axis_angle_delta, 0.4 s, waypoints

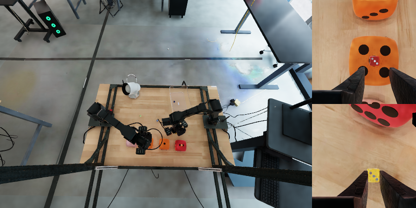R -101 -149 44, -30 -13 -94, -42 91 1, 13. L -193 94 134, -1 -34 -94, -100 3 0, 27. Camera -319 29 1056, 42 -1 -91, 2 -100 1

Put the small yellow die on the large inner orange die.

right position: -0.3 0.4 1.4; rotation: 0.02 0.09 -1.00 6.3; gripper: 0.0
left position: 2.0 0.6 -0.8; rotation: 0.12 -0.01 0.99 3.6; gripper: 2.6
